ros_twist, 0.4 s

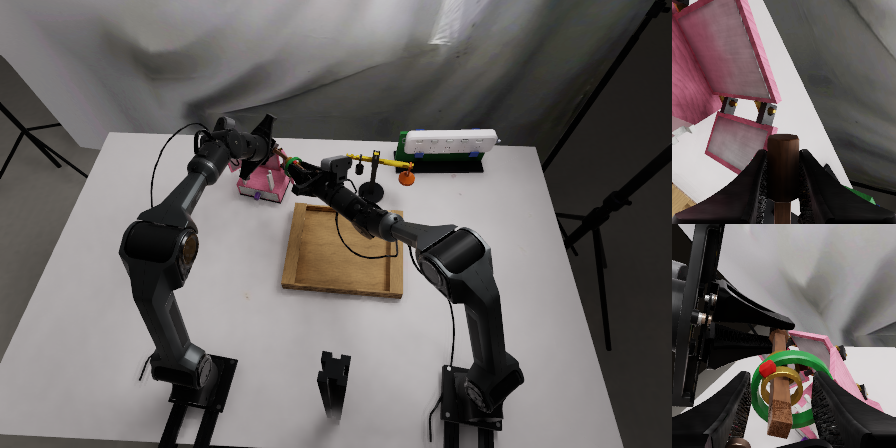R 458 112 208, 64 76 -6, 63 -57 -52, 35. L 519 187 209, 65 -26 -71, 58 -44 69, 17. Camera -119 -6 930, 51 2 -86, 5 -100 0

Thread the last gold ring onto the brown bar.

right_twist: {linear: {x: -0.036, y: -0.044, z: 0.000}, angular: {x: 0.01, y: -0.01, z: 0.00}}
right_gripper: {position: 0.036}
left_twist: {linear: {x: 0.000, y: 0.000, z: 0.000}, angular: {x: 0.00, y: 0.00, z: 0.00}}
left_gripper: {position: 0.000}
